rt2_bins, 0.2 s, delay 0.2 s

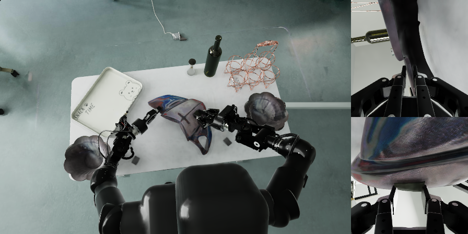R 428 -84 99, 54 69 -47, -65 71 29, 38. L 477 119 75, 67 -71 -19, -3 23 -97, 14. Camera 74 49 1166, 31 -1 -95, -8 -100 -1

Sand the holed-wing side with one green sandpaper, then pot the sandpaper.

0 125 133 129 126 126 133 255 128 128 128 128 129 128 255
